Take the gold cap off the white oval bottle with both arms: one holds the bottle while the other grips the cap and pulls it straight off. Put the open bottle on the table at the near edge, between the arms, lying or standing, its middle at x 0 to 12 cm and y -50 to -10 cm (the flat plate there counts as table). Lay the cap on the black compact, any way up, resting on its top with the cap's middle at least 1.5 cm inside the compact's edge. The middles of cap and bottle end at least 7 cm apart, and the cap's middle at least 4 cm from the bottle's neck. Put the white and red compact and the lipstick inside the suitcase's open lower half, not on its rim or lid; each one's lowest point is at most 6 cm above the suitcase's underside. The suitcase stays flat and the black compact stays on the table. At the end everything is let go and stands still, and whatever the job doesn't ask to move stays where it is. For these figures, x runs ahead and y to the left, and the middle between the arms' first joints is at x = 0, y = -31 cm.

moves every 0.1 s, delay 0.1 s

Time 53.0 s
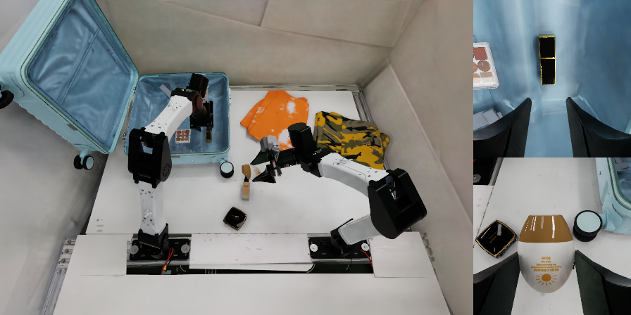C559 R511699358405530490490501600060 L467709415511590542599488499044

L523446452500500475500
L522457448498501476500
L522465448498501476500
L523469448498501476500
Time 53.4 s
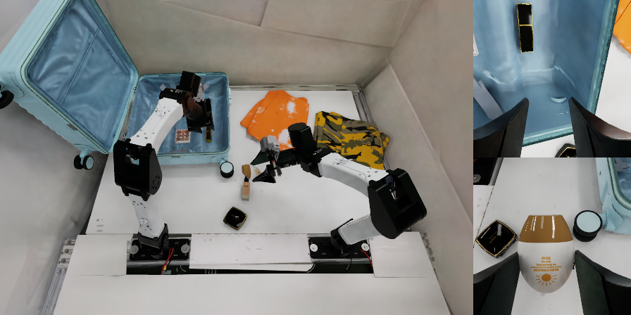C559 R511699358405530490490501600060 L470698403526587542596471502048

L524468450499501475500
L526466453501501475505
L527466455502501475505
L527468454502501475506
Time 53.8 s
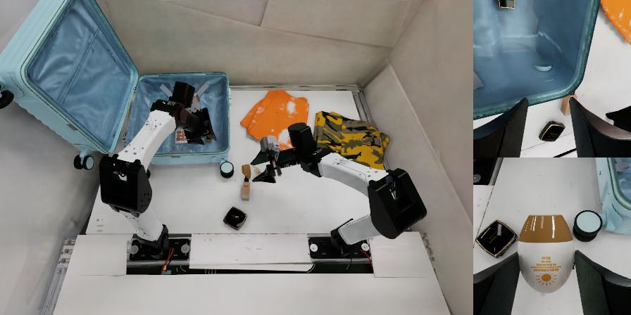C559 R511699358405530490490501600060 L473695389538585538590457507051

L527470453502501474500
L528471452502502474500
L530471452502503474500
L531471453502503475500
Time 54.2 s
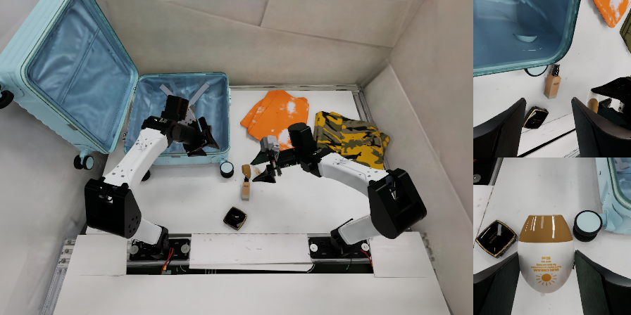C559 R511699358405530490490501600060 L476692376549578538581443512055

L531472453502503475500
L533477455502503479500
L534481458502504482500
L536489472502504486500
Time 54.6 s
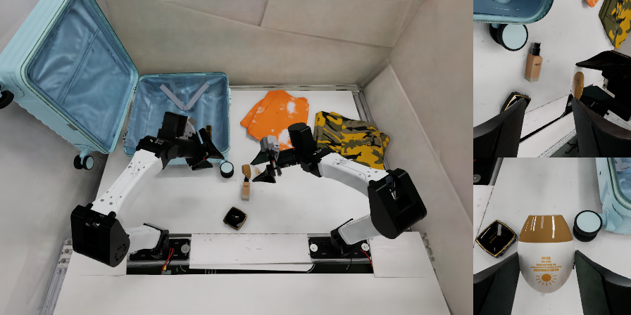C559 R511699358405530490490501600060 L482690363560570539572432514055

L533496486503503489500
L529500496503501492500
L522497500504501493500
L519496501504501494500
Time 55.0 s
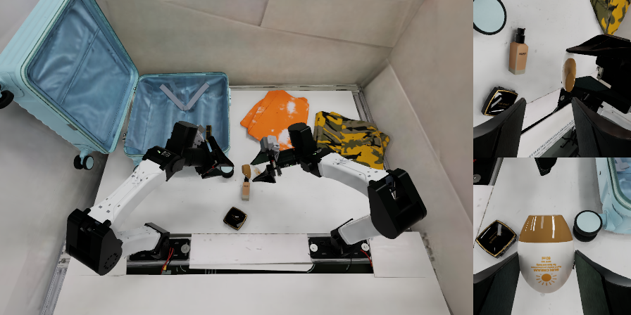C559 R511699358405530490490501600060 L490692358564567537568428513055

L517495500504502494500
L516497498504502495500
L516498497503503495500
L515497496503503495500
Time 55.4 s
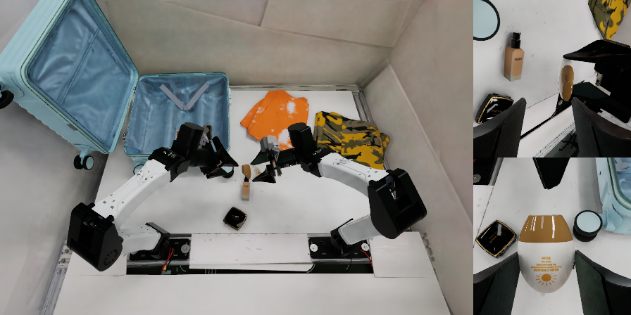C559 R511699358405530490490501600060 L493694359564567538567427513055

L515496497503503495500
L515496496503503495500
L513495495503503495500
L510493495503503495500
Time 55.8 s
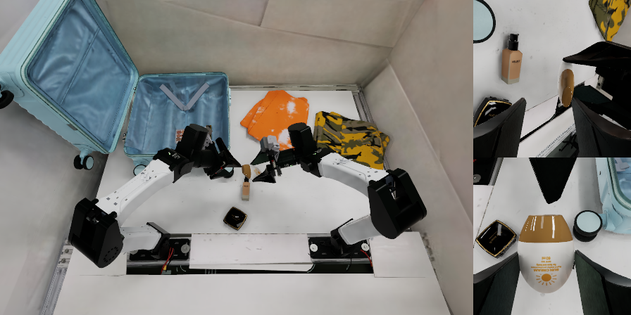C559 R511699358405530490490501600060 L495695360564567538567427513055

L508491495503503495500
L507491495503504495500
L507491494503504495500
L507491494502504495500
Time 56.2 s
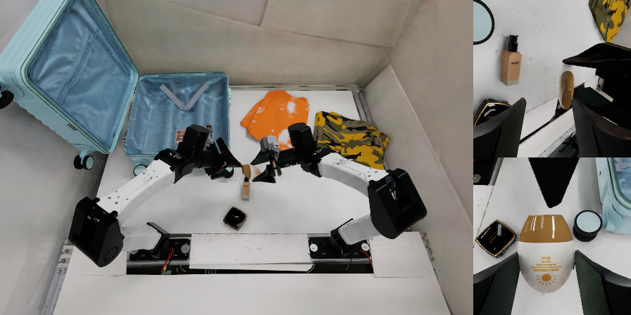C559 R511699358405530490490501600060 L496696360564566539567427513055

L507491494502504495500
L507492493502504495500
L507491494502504495500
L507491494503504495500
L507491494503504495500
L507491494503504495500
L506491493502504495500
L506491493502504495500
L506492493502503496500
L506491494502503496500
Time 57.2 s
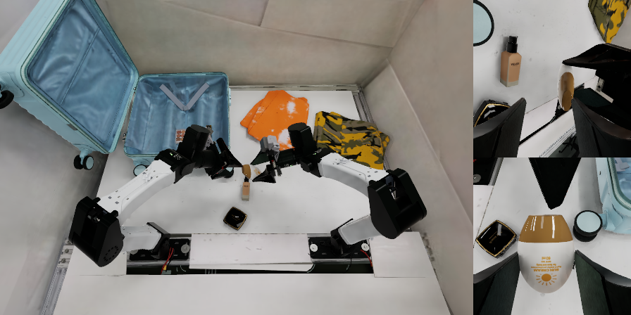C559 R511699358405530490490501600060 L496696360564566539567427513055

L506491494502503496500
L505491494502503496500
L505491494502503496500
L511492497505501495500
L517494499508500494500
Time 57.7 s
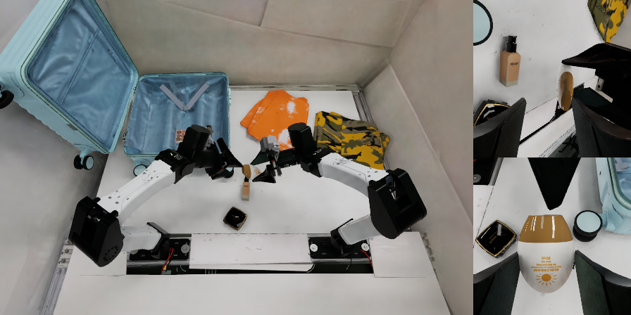C559 R511699358405530490490501600060 L497696360564566539567427513055

L522494498510499492500
L524491499511499490500
L522487501511499489500
L519484501510499489500
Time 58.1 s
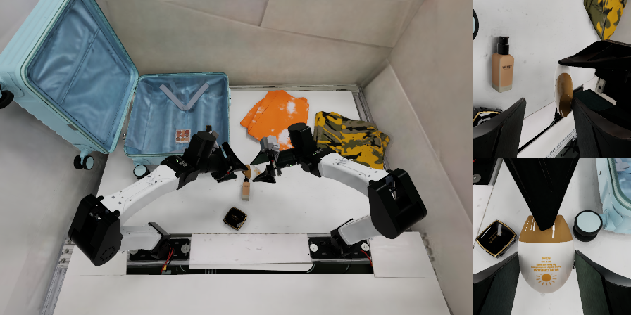C559 R511699358405530490490501600060 L502699359566562542565424509055

L514482502508499490460
L510483501506500492460
L506484500505501494464
L501491498503500497489
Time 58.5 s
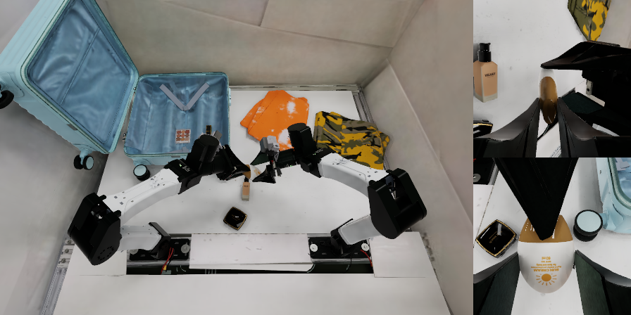C559 R510699358405530491490501600060 L506697359570555546560420506020

L501491498503500497489
L501492498502500497489
L500492499503500497490
L500491499503500497490
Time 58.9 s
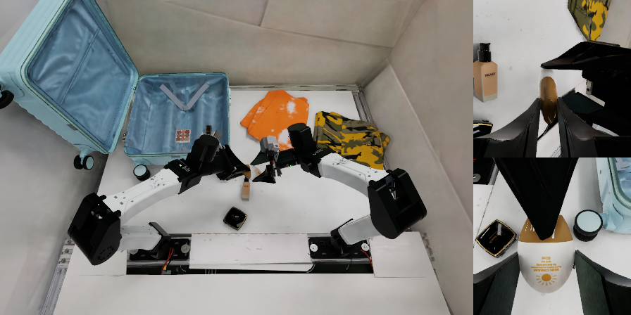C559 R510699358405530491490501600060 L506697359570555546560420506020

L497489498503500497490
L493486498503500497490
L487481497502500497490
L481476495502501497490
L474471495502501498490
R502504502 L469468495503501498490
R505507503498503497490 L465465497503500499490
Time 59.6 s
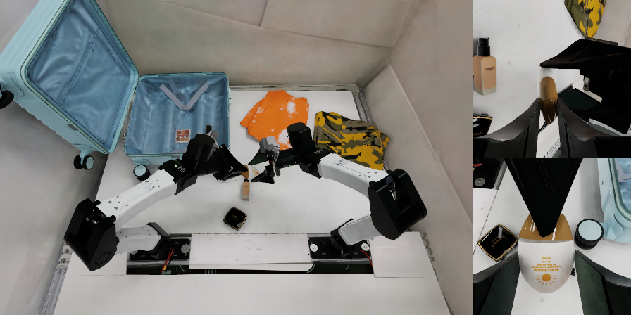C559 R509697357404527488487498599060 L503694358571554545558419506020

R506508505497504496490 L464463498504500500490
R504506505499503497490 L481472492503504499490
R503505505499503497490 L493483489503507499490
R502505506500503498490 L501491488502507498490
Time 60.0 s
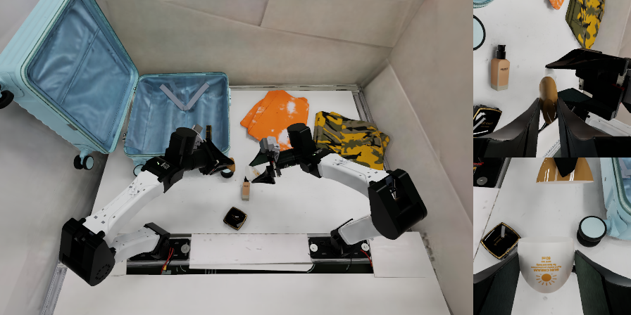C559 R510698357405528487487501599060 L492688360567555550559420509020

R502504506501503498490 L502491490502506498490
R502503506501503498490 L502489492503506497490
R502503506501503498490 L502489492503505497490
R502503506501503498490 L502489492503505497490
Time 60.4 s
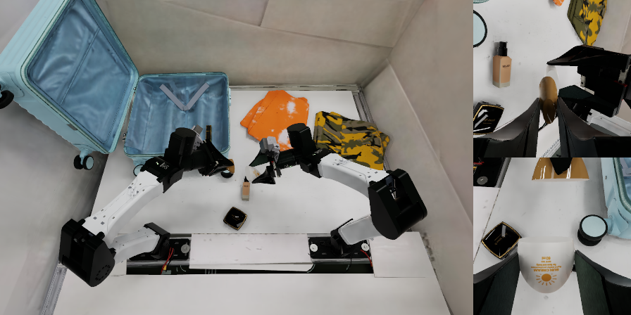C559 R510698356405528487487501599060 L492688360568555549559420508020

R502503506501503498490 L502490493503505497490
R502503506501503498490 L502490493503505497490
R502503506 L502489493503505497490
R501502504 L502490493503505497490
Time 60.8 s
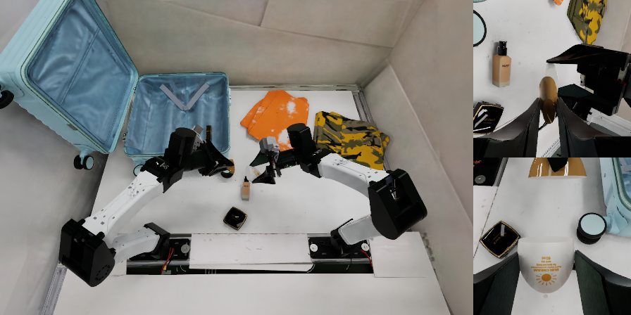C559 R510699357405529489489501599060 L492688360568555549559420508020

R500501503 L502490493503505497490
L502489493503505497490
L502490493503505497490
L502490493503505498490
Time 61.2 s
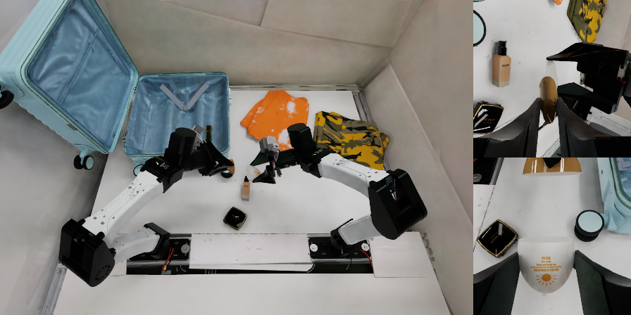C559 R510699358405530490490501600060 L492688359568555548559420508020

L502490493503504498490
R506504491501498498490 L503499485504507502490
R512509481502496496490 L505508477504509507490
R519514471503493491490 L505516472505512514490
R524519463504491487490 L505522468505514520490
R526523460504489484490 L502524470506514523490
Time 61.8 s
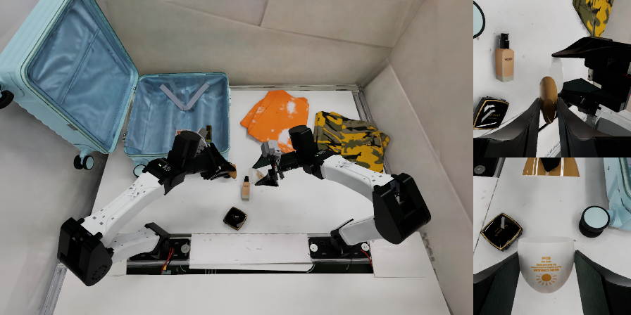C559 R513700354407534489487498599060 L494691355567559544565424503020

R527527458503488481490 L500525473506513525490
R527529455503487480490 L499522477507513526490
R527528454503486480490 L499518479508513525490
R528527455504486480490 L500515481509513525490
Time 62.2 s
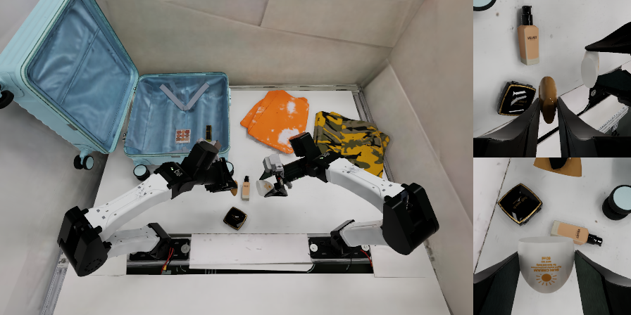C559 R520705345415549483478495597060 L495702345556574537582443491020

R529528455504486480490 L500516482509513524490
R530531455503487479490 L499517483508512525490
R531532455502487478490 L499517484508512525490
R531532457503488478490 L498517485508512525490
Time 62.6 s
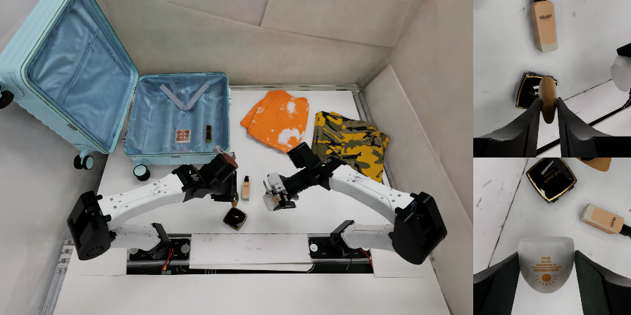C559 R526711333427564477465493593060 L496710338540585534591466477020

R531532459503488478490 L499517486508512524490
R530532463502490480490 L498517488507511521490
R527530470502492483490 L498516490506509518490
R524527475501494486490 L498512493506508514490
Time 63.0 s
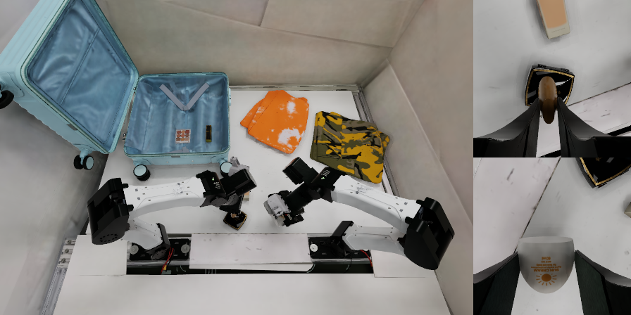C559 R533718323442576472452496588060 L496719333522591534593490464020

R518525482500497490490 L500508496505505509490
R513521487499499493490 L501505499504503504490
R510519490498500495490 L501503500503502501490
R506516493498501497490 L502503501
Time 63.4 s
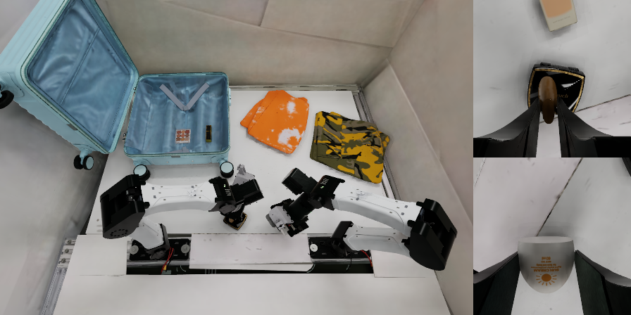C559 R538725318450581471448498585060 L495724331514593535592501460020

R503514493 L501505499
R502513493 L499508498
R502513493 L498509497
R503512493 L499509497
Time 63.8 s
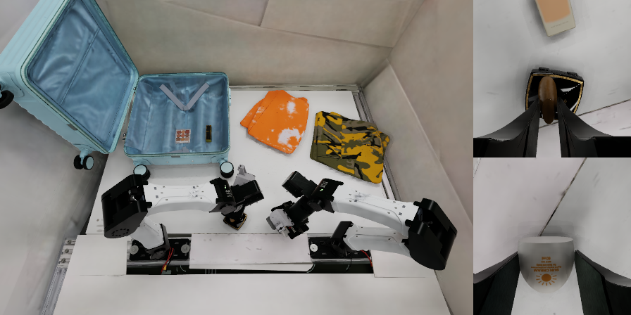C559 R538728317450582471448498585060 L496726331515592536592501460020

R503510494 L499507497
R502508494 L498507496
R502506494 L496507496
R502505494498501498490 L496506496
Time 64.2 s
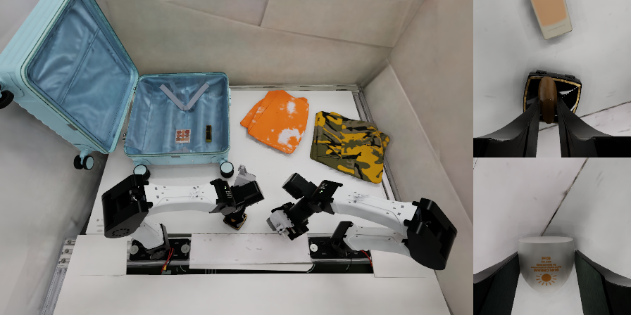C559 R538729317450582472448498586060 L497726332516591537592500460020

R503505493498500497490 L495506495
R503505493497500497490 L495506495
R503505494497501498490 L495506496
R503505494497501498490 L495506496
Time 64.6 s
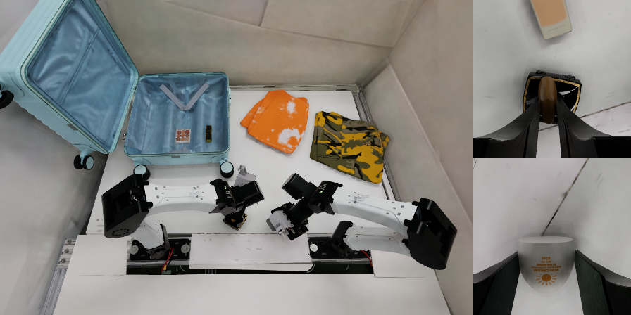C559 R538729317450582472448497585060 L497726332516591537592500460020

R503505494497501498490 L495506495
R503505494497501498490 L495506495
R503505494497501498490 L495506496
R503505494497501498490 L495506496
R503504495497501498490 L495506495
R502503496 L495506495
R501502497 L495506496
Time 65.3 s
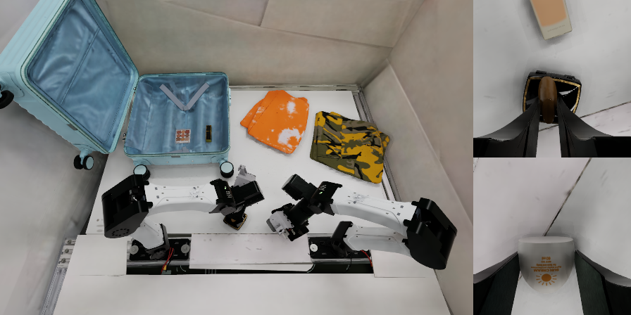C559 R539730316451582471449499586060 L497726332516591537592500460020

R500502497 L495506496
R500501497 L495506495
R500501497 L495506495
R501501498 L495506495
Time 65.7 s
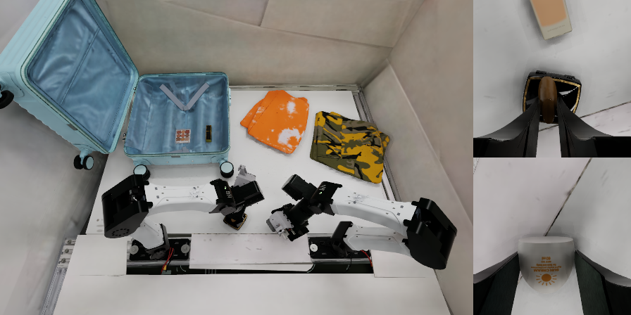C559 R539730316451582471449499586060 L497726332516591537592500460020

R501501498 L495506495
R501501498 L495506495
R501501498 L495506496
R501501498 L495506496
R501501498 L495506496
